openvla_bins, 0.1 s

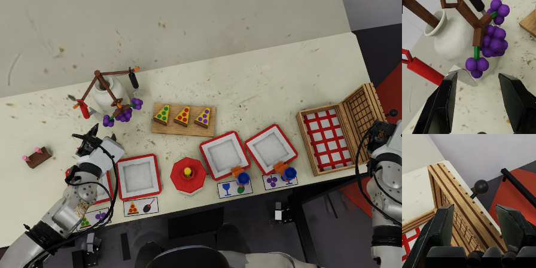R 401 -17 811, 31 -68 66, 94 33 -10, 41. L -220 -4 862, 12 -75 65, 70 53 48, 40. Camera 935, 0 -29 -96

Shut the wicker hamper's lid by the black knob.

129 128 129 128 128 128 130 128 128 128 128 128 128 131
